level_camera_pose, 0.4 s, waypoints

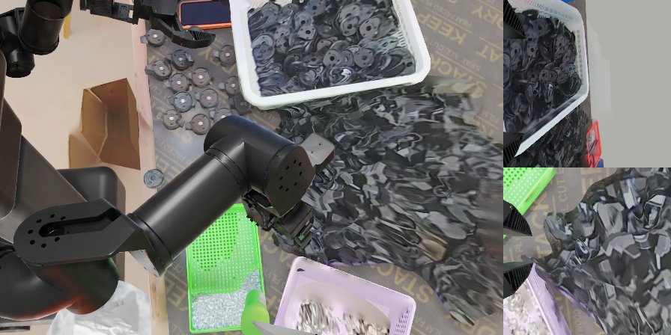R 74 946 228, 18 98 -9, 75 -20 -63, 29. L -55 862 642, 96 26 -7, -7 0 -100, 94. Camera 1071, 0 93 36, 100 0 0
R519737307518598491575480437029 L486715411596526493493500400094

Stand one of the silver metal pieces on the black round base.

R538738277524596488576474441023
